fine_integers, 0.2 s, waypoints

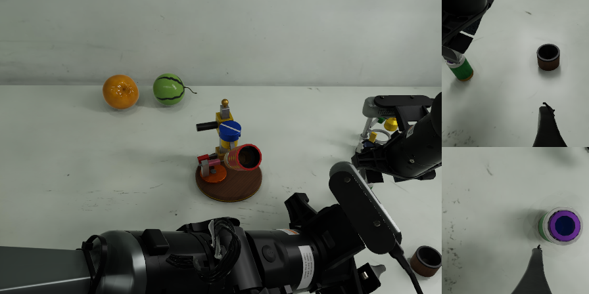R 434 -243 89, 43 4 -90, 7 -100 -1, 51. L 251 -141 152, 39 -75 -53, -92 -34 -19, 42. Camera 18 28 527, 74 -2 -67, -1 -100 1
43413,-24346,8871,-30363,-1059,-6873,5138,25092,-14118,15218,19298,-14958,12288,4185

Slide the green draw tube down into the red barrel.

43438,-24648,9844,-29591,-3556,-7785,5163,25089,-14124,15231,19290,-14971,12295,4164
